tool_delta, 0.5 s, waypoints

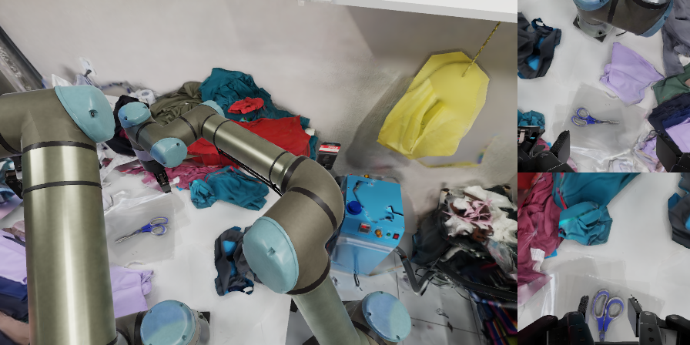R -307 749 530, 0 100 0, 49 0 -87, 44. L -400 498 333, 0 100 0, -84 0 -54, 88. Camera 967, 1 78 62, 100 -2 0

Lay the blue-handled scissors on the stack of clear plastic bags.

done
